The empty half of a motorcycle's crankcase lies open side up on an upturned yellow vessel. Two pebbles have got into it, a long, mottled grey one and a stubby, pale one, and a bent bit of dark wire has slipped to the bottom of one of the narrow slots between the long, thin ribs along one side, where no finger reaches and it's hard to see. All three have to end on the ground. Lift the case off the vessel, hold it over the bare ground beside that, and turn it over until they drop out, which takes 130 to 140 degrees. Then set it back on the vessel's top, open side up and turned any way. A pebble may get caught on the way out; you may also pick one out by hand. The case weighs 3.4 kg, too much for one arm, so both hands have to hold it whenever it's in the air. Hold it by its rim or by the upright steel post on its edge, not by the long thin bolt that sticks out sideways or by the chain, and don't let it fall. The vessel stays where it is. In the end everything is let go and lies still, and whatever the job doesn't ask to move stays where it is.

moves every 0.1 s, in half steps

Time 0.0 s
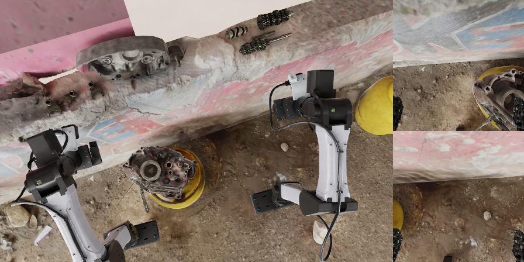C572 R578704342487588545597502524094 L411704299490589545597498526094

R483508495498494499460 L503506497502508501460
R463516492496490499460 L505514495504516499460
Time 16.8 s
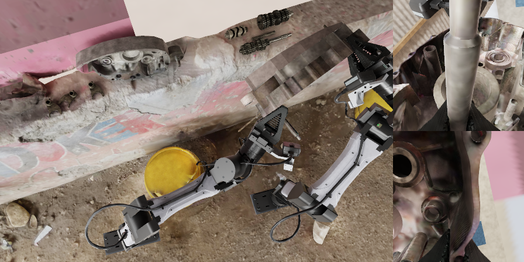C572 R583621344432485571527404506010 L554646314548442566527581552011

R397476399506494500491 L362340420487486463490
R401490402502494499491 L362338420490490462490
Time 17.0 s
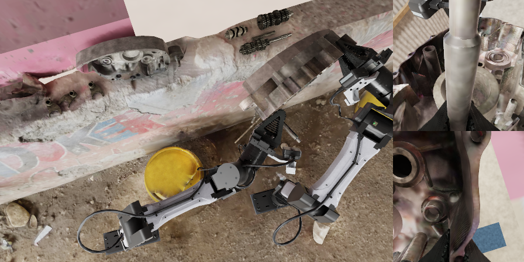C572 R582627346429489570530406517010 L553648313547450573522587545011

R406498404501494498491 L360332420491492456490
R407510408496492499491 L360332422490496454490
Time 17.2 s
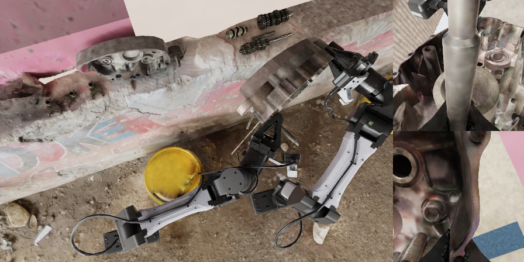C572 R579638349425496566534412533010 L552651311544465582514594532011

R412520413492488498491 L361332426489496449490
R413528418490486497491 L359334434487496442490
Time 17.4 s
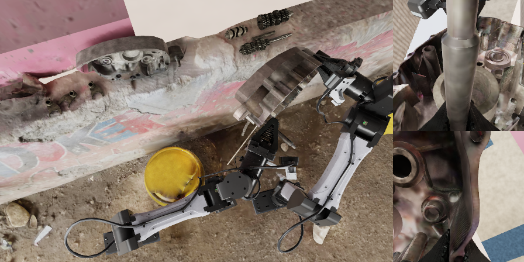C572 R576647350423500563536418544010 L550656310542476588509597522011

R416534421488484499491 L362334437484496437490
R418534421487482496491 L360336443482496431490
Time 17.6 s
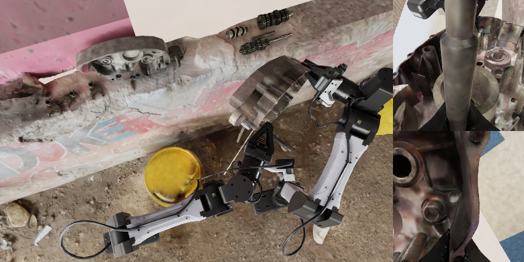C572 R572658351420506560536425555010 L547661309538488592506599510011

R422530422487482496491 L362336445480494424490
R421518418489482495491 L361336449482494416490
